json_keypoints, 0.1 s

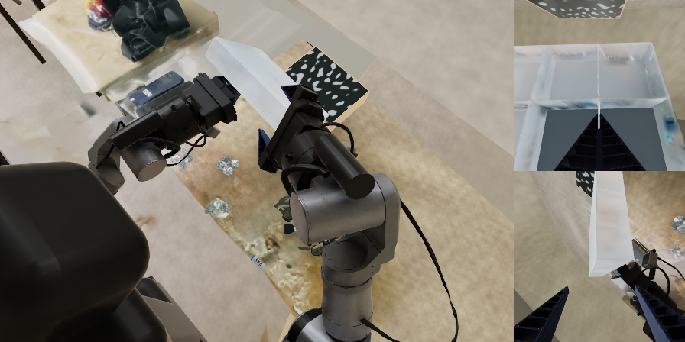R 438 42 307, 37 72 -59, -74 -16 -65, 86. L 499 177 208, 99 -7 -10, 7 100 -6, 2. Camera 173 -202 958, 24 26 -94, 74 -67 0
{"right": {"points": [393.6, -43.6, 377.6, 477.0, 51.1, 341.4, 398.4, 33.8, 271.7]}, "left": {"points": [379.6, 186.0, 220.9, 499.4, 188.1, 207.7, 497.9, 166.3, 209.1]}}

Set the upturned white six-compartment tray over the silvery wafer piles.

{"right": {"points": [393.0, -38.5, 376.3, 477.2, 55.6, 340.7, 397.9, 41.6, 272.6]}, "left": {"points": [379.7, 183.5, 220.1, 499.2, 184.0, 205.9, 498.1, 164.4, 209.7]}}
